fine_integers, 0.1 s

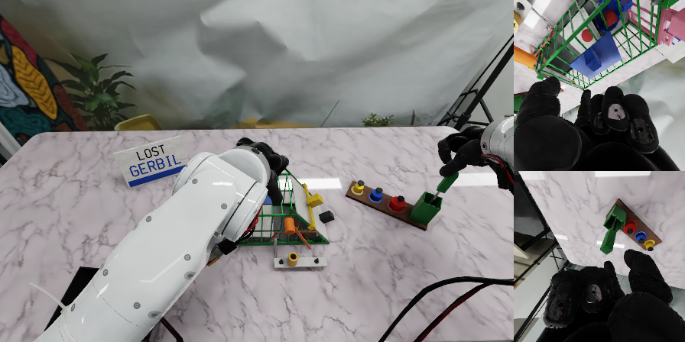R 574 -430 199, 9 21 -97, -87 49 2, 33, tips -4 -127 197, -8 -174 195, 4 -124 128, 12 -119 122, 28 -129 114. L 516 -33 190, 2 -30 -95, 100 5 0, 45, tips -35 128 189, -34 182 187, -11 135 117, 3 131 110, 8 131 91. Camera 160 -9 615, 69 1 -73, 2 -100 1
57439,-43004,19912,-14899,25410,2053,3289,-435,-12658,19711,-770,-17389,19484,391,-12422,12751,1170,-11943,12242,2798,-12861,11354,51646,-3285,18991,19989,21044,-3107,4541,-3542,12842,18854,-3429,18224,18749,-1105,13534,11675,289,13089,10976,787,13125,9066

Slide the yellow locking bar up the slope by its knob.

57288,-38108,18075,-15738,23885,3106,3632,-351,-12737,19675,-713,-17308,19454,389,-12422,12748,1172,-11943,12243,2799,-12861,11355,53881,-9339,17371,20156,21216,-2738,4038,-3418,12960,18826,-3257,18010,18683,-1102,13534,11680,288,13089,10975,789,13124,9069
